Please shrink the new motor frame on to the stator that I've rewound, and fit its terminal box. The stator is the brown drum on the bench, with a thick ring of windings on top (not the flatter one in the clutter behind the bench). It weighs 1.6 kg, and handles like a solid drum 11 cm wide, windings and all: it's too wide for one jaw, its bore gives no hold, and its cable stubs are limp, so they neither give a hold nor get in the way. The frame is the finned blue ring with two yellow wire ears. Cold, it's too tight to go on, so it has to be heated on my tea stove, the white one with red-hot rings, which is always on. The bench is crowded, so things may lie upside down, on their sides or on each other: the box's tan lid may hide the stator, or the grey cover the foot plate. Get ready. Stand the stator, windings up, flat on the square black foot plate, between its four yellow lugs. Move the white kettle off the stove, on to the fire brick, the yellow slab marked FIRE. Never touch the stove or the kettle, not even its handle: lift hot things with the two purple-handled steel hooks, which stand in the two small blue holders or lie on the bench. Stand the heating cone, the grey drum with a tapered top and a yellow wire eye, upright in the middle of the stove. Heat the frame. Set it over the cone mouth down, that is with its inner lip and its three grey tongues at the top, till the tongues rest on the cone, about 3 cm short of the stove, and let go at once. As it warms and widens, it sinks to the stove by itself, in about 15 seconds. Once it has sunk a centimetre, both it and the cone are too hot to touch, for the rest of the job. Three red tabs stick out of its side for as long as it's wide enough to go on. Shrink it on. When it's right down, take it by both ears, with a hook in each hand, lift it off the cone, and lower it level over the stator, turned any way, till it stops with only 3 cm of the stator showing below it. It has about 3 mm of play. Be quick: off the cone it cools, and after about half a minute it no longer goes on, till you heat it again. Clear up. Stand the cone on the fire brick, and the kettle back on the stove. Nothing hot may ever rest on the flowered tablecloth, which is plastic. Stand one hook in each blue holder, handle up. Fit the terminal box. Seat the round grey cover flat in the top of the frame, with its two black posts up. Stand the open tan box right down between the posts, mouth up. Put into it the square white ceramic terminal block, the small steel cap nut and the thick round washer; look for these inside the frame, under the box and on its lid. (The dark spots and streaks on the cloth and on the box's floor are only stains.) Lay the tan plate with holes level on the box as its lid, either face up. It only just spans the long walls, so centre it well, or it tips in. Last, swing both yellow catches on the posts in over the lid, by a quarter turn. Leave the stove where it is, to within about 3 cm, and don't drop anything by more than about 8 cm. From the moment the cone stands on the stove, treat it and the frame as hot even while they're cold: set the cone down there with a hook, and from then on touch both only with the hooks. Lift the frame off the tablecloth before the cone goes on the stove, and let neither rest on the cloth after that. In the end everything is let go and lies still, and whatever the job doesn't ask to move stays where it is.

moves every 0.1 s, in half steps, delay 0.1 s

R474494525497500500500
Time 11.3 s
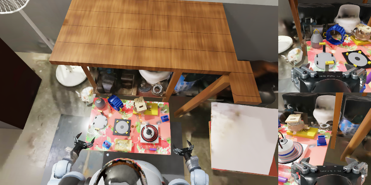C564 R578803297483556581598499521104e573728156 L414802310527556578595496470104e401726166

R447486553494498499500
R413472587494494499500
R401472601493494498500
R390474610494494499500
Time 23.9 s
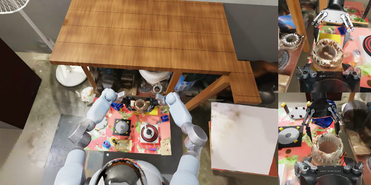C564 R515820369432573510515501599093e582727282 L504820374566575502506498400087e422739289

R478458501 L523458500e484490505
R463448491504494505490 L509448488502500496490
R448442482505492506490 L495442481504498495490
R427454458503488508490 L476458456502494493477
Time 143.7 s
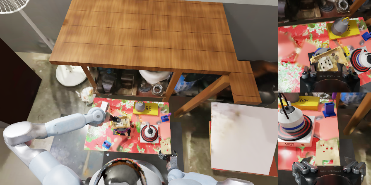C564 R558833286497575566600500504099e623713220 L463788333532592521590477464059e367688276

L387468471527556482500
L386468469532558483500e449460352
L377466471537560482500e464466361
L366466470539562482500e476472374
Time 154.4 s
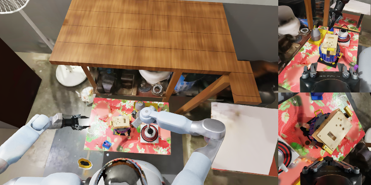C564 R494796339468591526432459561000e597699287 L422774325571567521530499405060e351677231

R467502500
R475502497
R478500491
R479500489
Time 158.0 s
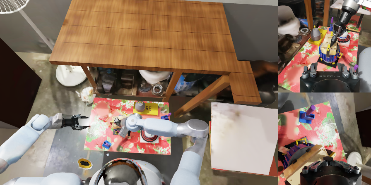C564 R461797327450583524425444537000e584713291 L422774325571567521530499405060e351677231

R502464493
R503446498e513490497
R520422493501500502540e533480490
R537410482501500502540
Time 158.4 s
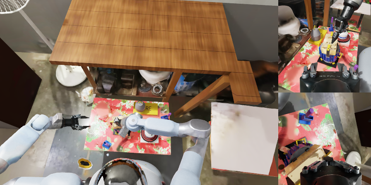C564 R462789325450583523425445537004e586711290 L422774325571567521530499405060e351677231

R535420480501500502540
R523436484501498502523
R513468490500498500510
R504486499
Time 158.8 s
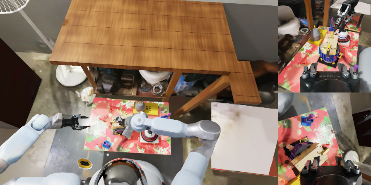C564 R468776322450583523426444537047e593706288 L422774325571567521530499405060e351677231

hold
hold
hold
hold
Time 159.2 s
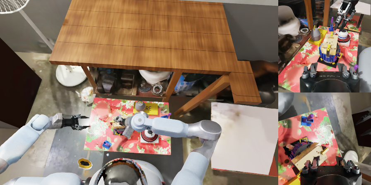C564 R468775322449583523426444537049e594705288 L422774325571567521530499405060e351677231

hold
hold
hold
hold
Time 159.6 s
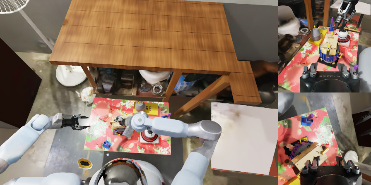C564 R468775322449583523426444537049e594705288 L422774325571567521530499405060e351677231

hold
hold
hold
hold
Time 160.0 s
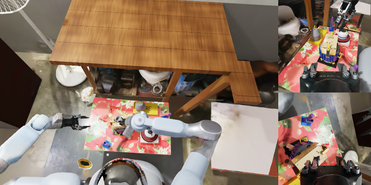C564 R468775322449583523426444537049e594705288 L422774325571567521530499405060e351677231

done
